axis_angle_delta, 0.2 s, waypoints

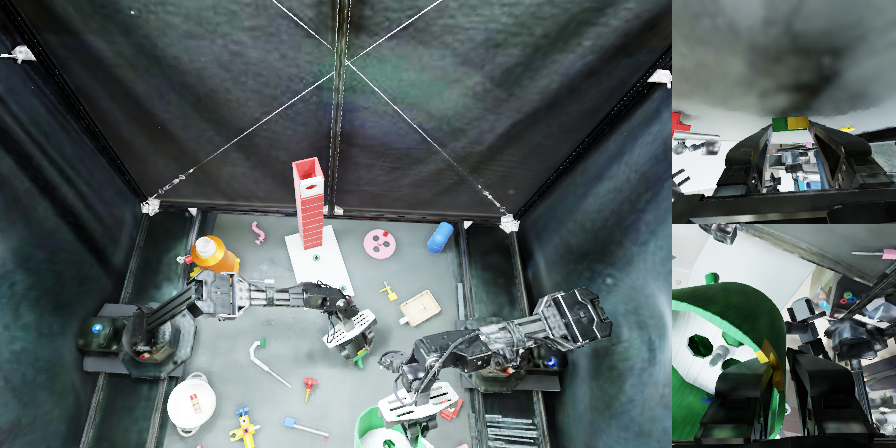R -220 -181 322, -60 -3 -80, 28 -94 -18, 3. L -18 -99 25, -46 -33 -82, 58 -81 -1, 48. Camera -207 7 1226, 44 -2 -90, 4 -100 4

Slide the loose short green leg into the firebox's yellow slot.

right position: 0.0 0.0 0.0; rotation: -0.79 -0.17 -0.59 0.1; gripper: 0.0
left position: 0.0 -0.2 4.0; rotation: -0.20 -0.79 -0.58 5.2; gripper: 0.4
